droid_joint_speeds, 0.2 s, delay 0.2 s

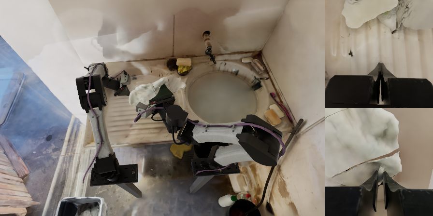R joints 59 70 26 47 38 -82, 289 -15 249, 94 34 3, 2 -16 99, 9. L joints 7 147 115 -73 54 110, 452 167 -9, -5 -82 -57, -100 8 -2, 0. Camera -184 13 894, 50 -3 -86, -8 -100 -2

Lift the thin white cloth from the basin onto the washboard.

[-0.03, -0.02, -0.03, 0.01, -0.05, -0.01, 1.00, -0.02, 0.03, 0.03, -0.02, -0.02, 0.05, 1.00]
